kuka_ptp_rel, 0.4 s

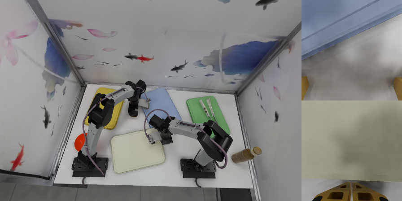R joints 52 91 47 -47 0 -50, 146 -118 23, -1 0 -100, 98 22 -1, 0. L joints -33 132 102 -61 0 61, 368 75 13, -1 1 -100, -100 6 1, 94. Camera -136 -27 979, 51 0 -86, 1 -100 1

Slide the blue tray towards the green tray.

R: PTP_REL {A1 0.20, A2 0.05, A3 0.05, A4 -0.07, A5 0.71, A6 0.20}
L: PTP_REL {A1 -1.73, A2 1.84, A3 4.92, A4 -1.42, A5 2.24, A6 -3.10}
